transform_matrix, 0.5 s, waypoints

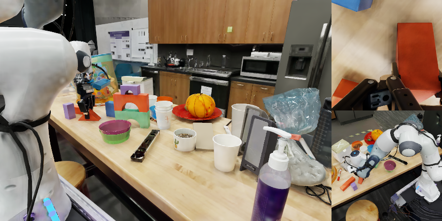R 390 400 22, 0 0 -100, -84 -54 0, 37. Camera -92 -425 345, 76 56 -32, 59 -81 -1
matrix: 0.539 -0.842 -0.001 0.390 -0.842 -0.539 0.002 0.400 -0.002 0.000 -1.000 0.022; gripper: 0.037

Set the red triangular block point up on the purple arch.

matrix: 0.532 -0.847 0.003 0.390 -0.847 -0.532 0.002 0.400 0.000 -0.004 -1.000 0.085; gripper: 0.000
